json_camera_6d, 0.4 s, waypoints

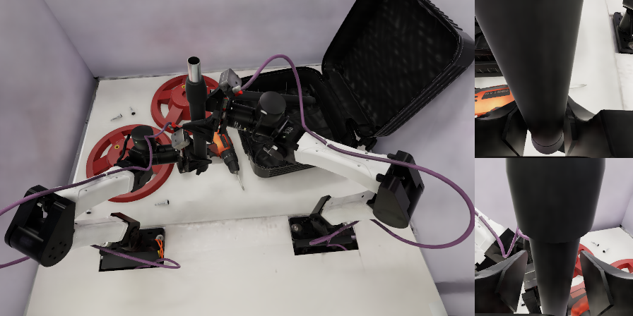R -111 -106 632, -97 -23 -8, 17 -86 48, 64. L -94 -9 810, 97 -12 20, 20 86 -46, 35. Camera 870, -2 -49 -87
{"right": {"position": [-0.111, -0.106, 0.632], "rotation": [0.179, -0.456, -0.872, 0.169, -0.859, 0.484], "gripper": 0.064}, "left": {"position": [-0.094, -0.009, 0.810], "rotation": [0.112, -0.492, -0.864, 0.203, 0.862, -0.465], "gripper": 0.035}}

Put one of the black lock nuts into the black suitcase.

{"right": {"position": [-0.098, -0.146, 0.553], "rotation": [0.294, -0.393, -0.871, 0.233, -0.855, 0.464], "gripper": 0.082}, "left": {"position": [-0.093, -0.012, 0.807], "rotation": [0.102, -0.474, -0.875, 0.204, 0.871, -0.448], "gripper": 0.000}}
